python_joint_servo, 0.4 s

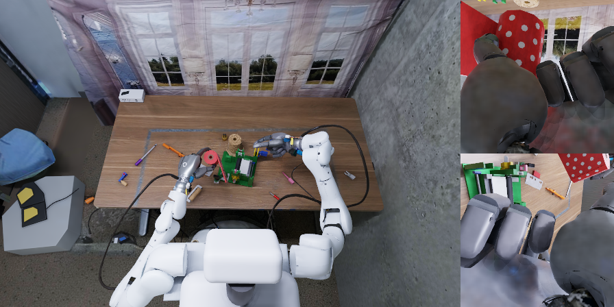R joints -30 -35 -8 -124 -10 -79 78, 488 -89 303, -35 86 -36, -57 11 82, 91, tips -80 -110 233, -79 -217 232, -26 -135 139, -12 -144 129, 5 -151 122. L joints 86 33 4 -140 39 12 3, 463 113 245, 48 -56 -68, 87 36 33, 58, tips -75 135 219, -76 207 219, -32 147 125, -13 153 117, 9 153 118. Camera -107 31 1335, 48 0 -88, 1 -100 1
right.servo_j([-0.517, -0.603, -0.146, -2.162, -0.171, -1.385, 1.368])
right.gripper.move(0.091)
right.move_thumb(-0.080, -0.110, 0.233)
right.move_index(-0.079, -0.217, 0.232)
right.move_middle(-0.026, -0.135, 0.139)
right.move_ring(-0.012, -0.144, 0.129)
right.move_little(0.005, -0.151, 0.122)
left.servo_j([1.507, 0.571, 0.062, -2.436, 0.676, 0.216, 0.060])
left.gripper.move(0.058)
left.move_thumb(-0.075, 0.135, 0.219)
left.move_index(-0.076, 0.207, 0.219)
left.move_middle(-0.032, 0.147, 0.125)
left.move_ring(-0.013, 0.153, 0.117)
left.move_little(0.009, 0.153, 0.118)

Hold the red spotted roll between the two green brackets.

right.servo_j([-0.487, -0.690, -0.129, -2.042, -0.047, -1.169, 1.369])
right.gripper.move(0.094)
right.move_thumb(-0.080, -0.111, 0.233)
left.servo_j([1.448, 0.484, 0.282, -2.463, 0.877, 0.325, 0.131])
left.gripper.move(0.014)
left.move_index(-0.076, 0.206, 0.219)
